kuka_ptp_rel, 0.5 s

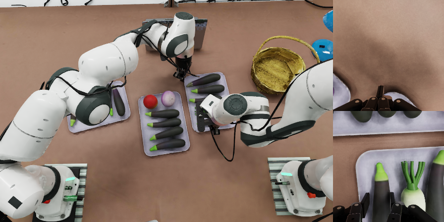R joints 32 12 19 -151 -41 165 -3, 252 -163 39, 14 4 -99, 99 5 14, 39. L joints -38 66 -13 -52 -1 107 -98, 482 -42 28, -26 -1 -97, 76 -61 -20, 0. Camera -28 45 1025, 32 0 -95, -2 -100 0

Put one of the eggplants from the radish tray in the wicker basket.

R: PTP_REL {A1 0.70, A2 0.04, A3 -0.69, A4 -0.10, A5 -0.83, A6 0.24, A7 1.03}
R: GRIP(0.0)
L: PTP_REL {A1 0.00, A2 0.57, A3 0.01, A4 0.17, A5 0.06, A6 0.39, A7 0.09}
L: GRIP(0.1)
